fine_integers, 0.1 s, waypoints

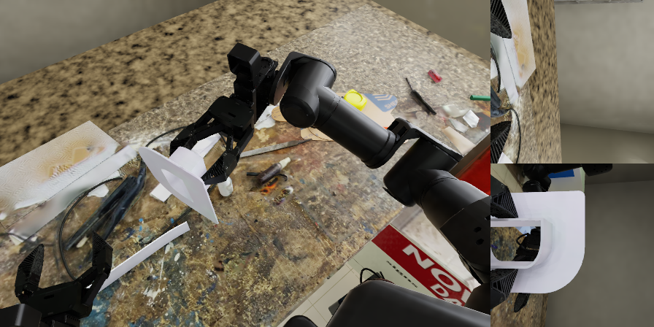R 426 -96 318, -18 98 -9, 98 18 0, 54. L 569 104 189, 85 -52 -8, -51 -86 5, 95. Camera 168 23 748, 39 -40 -83, -72 -70 0
42579,-9631,31783,-11302,-13590,-10408,5448,56892,10380,18864,19893,-4996,18140,9460

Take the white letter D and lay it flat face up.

42595,-9699,31821,-11320,-13537,-10414,3908,40414,-4231,28864,12459,-9011,15324,9460
